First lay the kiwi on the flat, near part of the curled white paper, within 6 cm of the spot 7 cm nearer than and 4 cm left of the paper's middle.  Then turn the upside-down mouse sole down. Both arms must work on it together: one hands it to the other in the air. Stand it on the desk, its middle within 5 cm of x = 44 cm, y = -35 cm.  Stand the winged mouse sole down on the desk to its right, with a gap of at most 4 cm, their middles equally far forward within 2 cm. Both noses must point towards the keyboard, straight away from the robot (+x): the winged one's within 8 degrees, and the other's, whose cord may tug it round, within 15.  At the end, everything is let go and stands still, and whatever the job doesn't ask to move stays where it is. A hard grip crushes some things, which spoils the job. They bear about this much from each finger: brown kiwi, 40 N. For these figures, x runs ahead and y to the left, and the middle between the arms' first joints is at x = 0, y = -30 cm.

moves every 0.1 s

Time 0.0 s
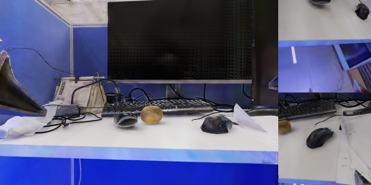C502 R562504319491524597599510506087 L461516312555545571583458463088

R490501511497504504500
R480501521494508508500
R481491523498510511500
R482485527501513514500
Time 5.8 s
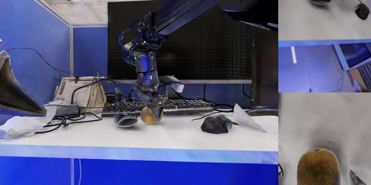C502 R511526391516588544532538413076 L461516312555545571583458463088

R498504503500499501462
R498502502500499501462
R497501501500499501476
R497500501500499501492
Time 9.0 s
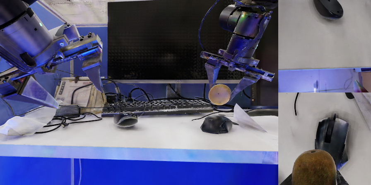C502 R556509367483589542575540448044 L475508332531568566594468490088

R531497492502485499500 L512496523491491507500
R534497490502484499500 L512497524490491508500
R530498489501484500500 L511497522491491507500
R530499488501484500500 L511498522492491508500
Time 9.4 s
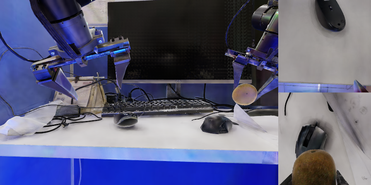C502 R570509364476588540583540462044 L481506342518577561597475503088

R532499487500484500500 L512498524491491509500
R528499488500484500500 L511498522491491508500
R530500489500484500500 L509500521491491508500
R531501488500483500500 L510501523490490509500
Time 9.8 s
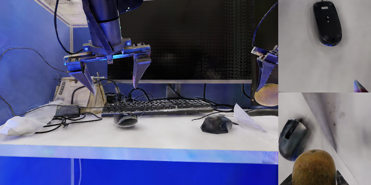C502 R582509359469588535589540478044 L488506353505585553598484515088

R527501488500484501500 L508501521491491509500
R525507488500484501500 L508502522491491509500
R524512488500484501500 L510502525490490510500
R518512490500486501500 L507503520491491509500
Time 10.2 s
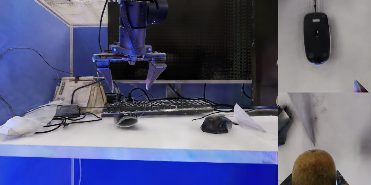C502 R593512355463588529591540494044 L495506364493590543596494527088

R511515493500492501500 L497503505494495507500
R506518496500496502500 L493499497497498505500
R503519498 L494496499
R502516499 L495498499
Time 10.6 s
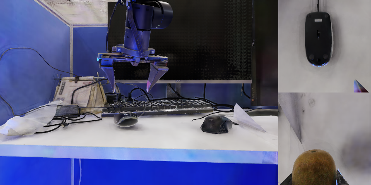C502 R596519353461588527591540499044 L495507364489591539595499530088

R503512499 L496500499
R502508499 L496499499
R500507499 L497499499
R499507500
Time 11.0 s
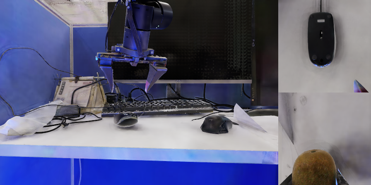C502 R598522353462588527592540499044 L494507364487591539595501530088

R498508500
R499508499
R499507499
R499505500
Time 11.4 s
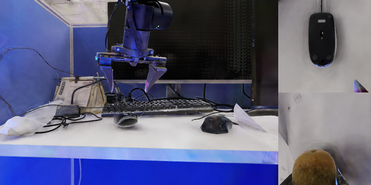C502 R598525353461588527592540499044 L494507364487591539595501530088

R498502500
R498501500
R498500499
R498500499
R498500499
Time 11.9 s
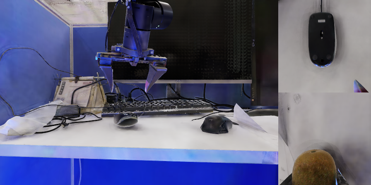C502 R598525353461588527591541500044 L494506364487591539595501530088

R498500499
R498500499
hold
hold
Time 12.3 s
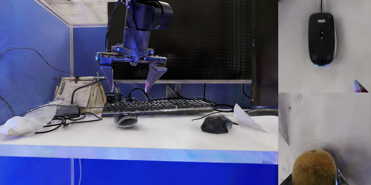C502 R597525353460588527591542499044 L494506364487591539595501530088

hold
hold
R500500500500500500531 L499514507500499500494
R500500500500500500531 L499528513500498500494
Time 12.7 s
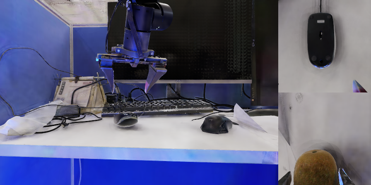C502 R597525353459587527591542499063 L494509365487591539595501531085

R501500500500500499520 L499538517
L499525511
L498522512501499499500
L498527514
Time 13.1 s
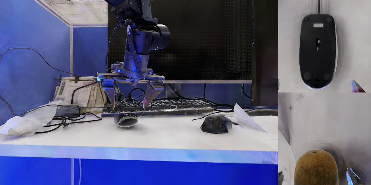C502 R597525353459587527591542499074 L494518369486591539594501533083

L496531514
R504494498500500499513 L497526511
R507488495500500499513 L498519511
R511477492500500500507 L501512506500501499460
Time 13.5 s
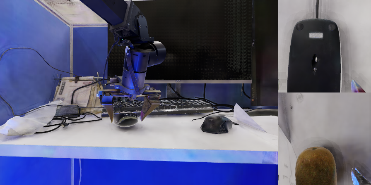C502 R599522352460587527591542499087 L492528374485591539594501534076

R512473490 L500507502499501499460
R510475490 L500503500499501499472
R504485493 L500503500499501499483
R502488494 L501503500499501499483
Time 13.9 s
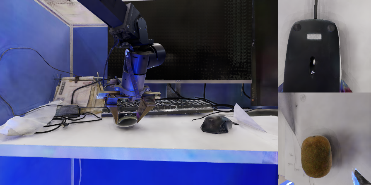C502 R603515350460588527591541499087 L492529374485591540594501533059

R503487495 L501503500499501499483
R504486495 L500502499
R503488496 L500502499
R502490496 L501502499
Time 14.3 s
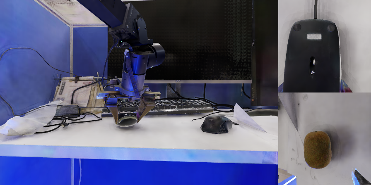C502 R605511348460588527591542499087 L492529374486591540594500533059

R502491497 L501502499
R501491497 L501502499
R501491497 L500502499
R501491497
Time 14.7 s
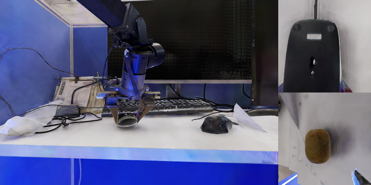C502 R606508347460588527591541499087 L492529374486591540594500533059

R500494498
R499496500
R498498500
R498498500
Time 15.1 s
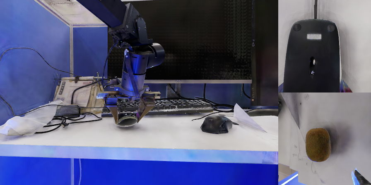C502 R606507347460588527591541499087 L492529374486591540594500533059

R498498500
R498499500
hold
hold
hold
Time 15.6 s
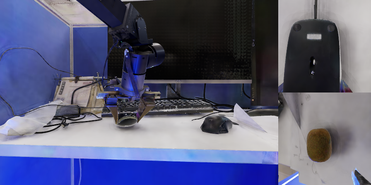C502 R606507347460587527591542499087 L492529374486591540595500533059

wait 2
L501491499500500499490
L501481499500500498490
L502478498502501490490
L503476500506501484490
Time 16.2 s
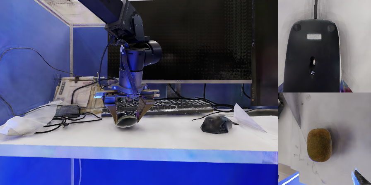C502 R606507347460587527591542499087 L492528372490593536595498532059

L505472507510501479490
L507470510512500478490
L508470510512500478490
L509471509511501478490
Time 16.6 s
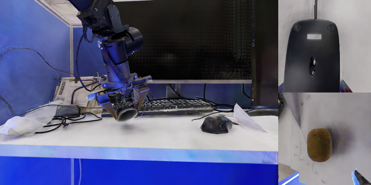C502 R606507347460587527591542499087 L493523370518589541590468529059

R485498503501501505500 L507472509510500481490
R470497507501501510500 L506474510510499483490
R462495510501502513500 L507475509510499485490
R474496508501502509500 L505477509508499489490
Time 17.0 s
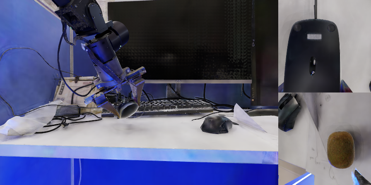C502 R595506349450582528585552500087 L494520370535582545582450527059

R475497508501503510500 L505476509508499489490
R469497510501503512500 L504476509508499487490
R463496511501502513500 L504476509509499486490
R473495509501502509500 L505477509508499489490
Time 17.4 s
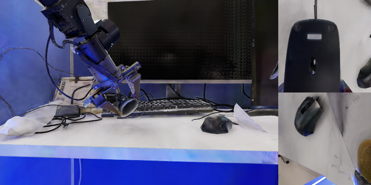C502 R584505351440574530577564498087 L494517370546575547575439525058

R474496509501502510500 L505476509508499489490
R469496510501502512500 L505475508509499487490
R463495511501502514500 L504474508509499485490
R473495509501502510500 L504475509508499488490
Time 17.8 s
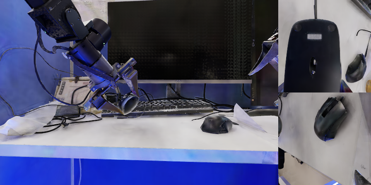C502 R573504354431566531568573497087 L495516369555568548567429523058

R475495510501503510500 L505474509508499488490
R469495510501503512500 L505474508508499487490
R463494512501502514500 L505473508509499485490
R473495510501501510500 L504475508508499489490
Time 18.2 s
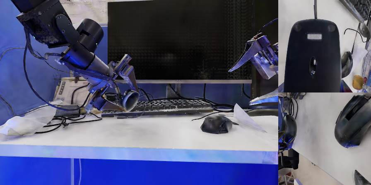C502 R560503357423554533556583496087 L496513369565557550556419520058

R475495510501502510500 L504474508509499488490
R469494510501503512500 L504473507509499487490
R463493512502502514500 L504472508509499485490
R474493511502502510500 L504473508508499488490
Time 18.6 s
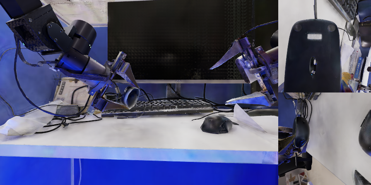C502 R548502359416543535544590495087 L497510369572546552544412517058

R475493512502502510500 L504473508508499488490
R469493512502502512500 L504474506508499487490
R463492513502502514500 L503474506509500485490
R474493511502502510500 L503477506508499488490
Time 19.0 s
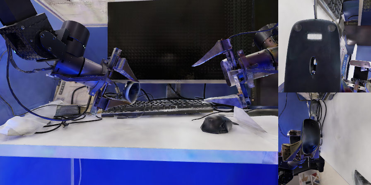C502 R538501362412532536532595496087 L497507369578535552533407514058

R475493511502503510500 L503477506507499488490
R470494512502503512500 L504476506508499486490
R466494514502503513500 L503476505508500485490
R476493513502503510500 L502477505507499489490
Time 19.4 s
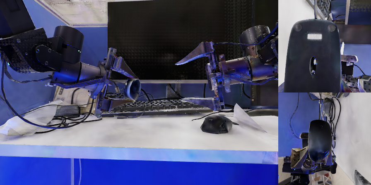C502 R525500365409517537517598496087 L498504369582521553518402510058

R481492512502504508500 L502476505507499490490
R482495511502504508500 L502478505507499490490
R482496509501503507500 L501480505507499491490
R486496508501503506500 L501480505506498492490
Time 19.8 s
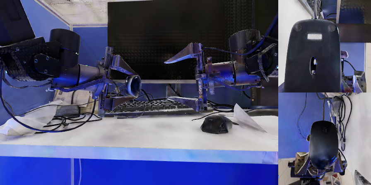C502 R518499367408509537508600496087 L499502369584512552510401508058

R490495508502504505500 L501481505506498493490
R492495508502504504500 L501482505506498494490
R493495508502503504500 L501483504505499495490
R493496508502503504500 L500482504505499495490
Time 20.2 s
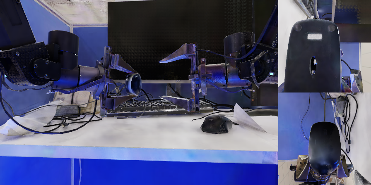C502 R514499368408506538504600496087 L499501369585508553505400507058

R493496507502503504500 L500483504505499495490
R493495507502503503500 L500483504506498495490
R496495506502503503500 L500484504505498496490
R499496506502503502500 L500484505505498496490
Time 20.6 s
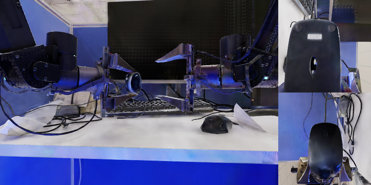C502 R512498368408503539501600496087 L499501369585505552502400506058

R501497505502503501500 L500485505505498497490
R501498505502503501500 L500485505505498497490
R501498505502503501500 L500487504504498498490
R501498505502502501500 L500491502502499499490
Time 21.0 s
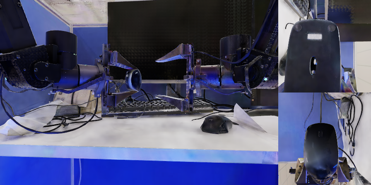C502 R512498369408502540500600497087 L499498370585502553500400504058

R501498503 L501495501
R500499502 L501496501
hold
hold
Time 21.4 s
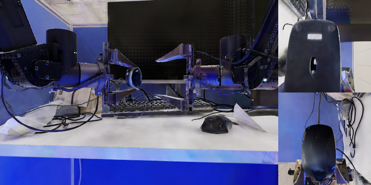C502 R512498370409501541500600498087 L499497370585501553500400503058

hold
hold
hold
R487500506
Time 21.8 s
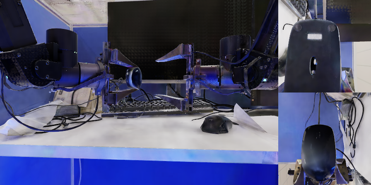C502 R512498370409501541500600498087 L499497370585501553500400503058

R477499510
R474501510
R486503507
R490503507
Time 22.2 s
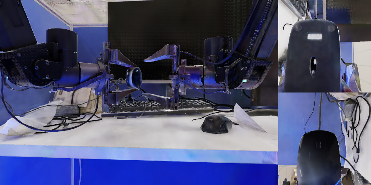C502 R503497373409500540500600499087 L499497370585502553500400503058

R489502507
R487502505
R489503504
R492502504
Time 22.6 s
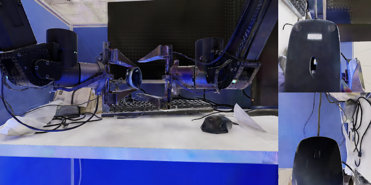C502 R499497375409500540500600499087 L499497370585502553500400503058

R495502503
R496502503
R495502503
R493502503
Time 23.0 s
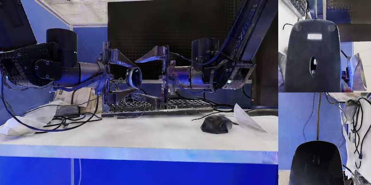C502 R497498377409500541500600498087 L499497370585502553500400503058

R493502502
R497502501499501499460
R499501501499501499460
R500501500500500499467
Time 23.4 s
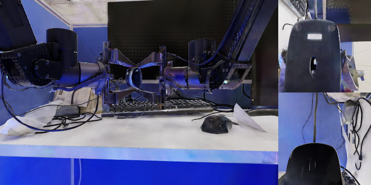C502 R496498377409501541500600497059 L499497370585501553500400503058

R500500500500500499482
R500500500500500499482
R500500500500500499482
hold
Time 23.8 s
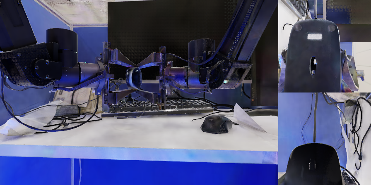C502 R496498377409502541500600497059 L499497370585502553500400503058

hold
hold
hold
hold
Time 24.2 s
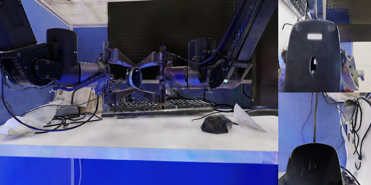C502 R496498377409502541501600497059 L499497370585501553499400503058

L500501500501500500521
L500501500501500500521
L500501500500500500515
R500497500 L500502500
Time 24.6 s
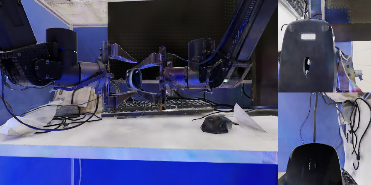C502 R496499377409503541502600497059 L499496370585500553500400501078

R500497500 L500503500
R500498500 L500502500
R500498499 L500502500
R504499498 L487502492499500500510
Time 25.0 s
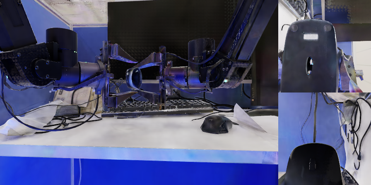C502 R496499377409502541501600497059 L499497369585501553500400502080

R509501496500500499490 L475501483499500500510
R511501495 L468496479501500499505
R507500496 L479493488
R505504497501499491490 L482494487502502504500
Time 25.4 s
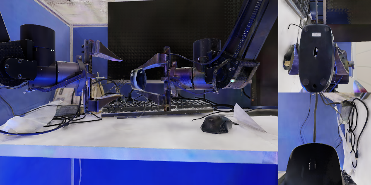C502 R499499376409505542503600496059 L489497364584502554501400503088

R505507497501498483490 L478495481502504510500
R505512496499498478490 L476496481503506516500
R505517497498498477490 L478500483503507519500
R505520497498499476490 L481503482502508520500
